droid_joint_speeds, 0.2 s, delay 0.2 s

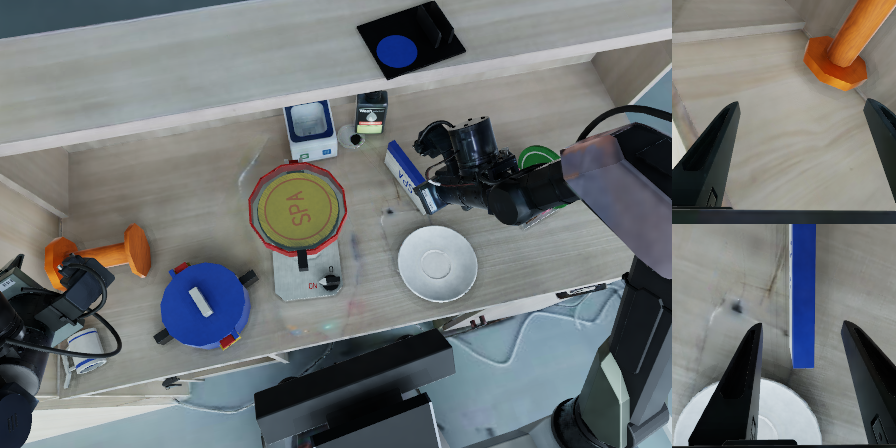R joints 9 107 -48 -19 -2 -7, 412 -266 98, 54 12 -83, 22 -98 1, 45. L joints -7 87 -39 -25 12 72, 400 329 216, 78 10 -62, -58 -27 -77, 75. Camera 140 0 792, 34 -12 -93, -32 -95 0

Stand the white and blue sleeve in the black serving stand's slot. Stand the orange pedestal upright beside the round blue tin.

[0.00, 0.00, 0.00, 0.00, 0.00, 0.00, 0.58, -0.05, 0.43, -0.14, -0.16, 0.09, 0.28, 0.35]
